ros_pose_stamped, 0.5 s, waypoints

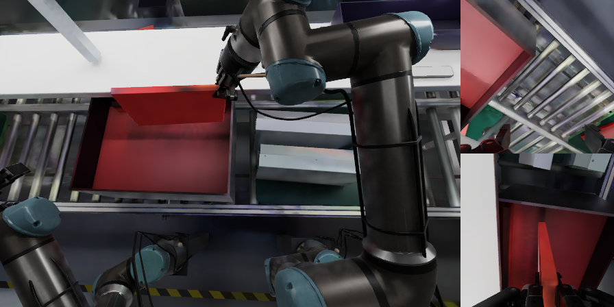R 475 46 531, 0 45 -89, -99 -10 -5, 15. L 249 629 461, 39 34 -86, -66 75 0, 88. Camera 156 -27 1037, 28 7 -96, 2 -100 -7
right_pose: {position: {x: 0.4754, y: 0.0457, z: 0.5314}, orientation: {x: -0.725, y: 0.650, z: 0.152, w: 0.172}}
right_gripper: {position: 0.0148}
left_pose: {position: {x: 0.2487, y: 0.6291, z: 0.4613}, orientation: {x: -0.343, y: 0.901, z: 0.093, w: 0.250}}
left_gripper: {position: 0.0876}

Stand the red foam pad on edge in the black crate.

right_pose: {position: {x: 0.4713, y: 0.0947, z: 0.5279}, orientation: {x: -0.712, y: 0.665, z: 0.153, w: 0.163}}
right_gripper: {position: 0.0000}
left_pose: {position: {x: 0.2489, y: 0.6292, z: 0.4614}, orientation: {x: -0.343, y: 0.900, z: 0.093, w: 0.250}}
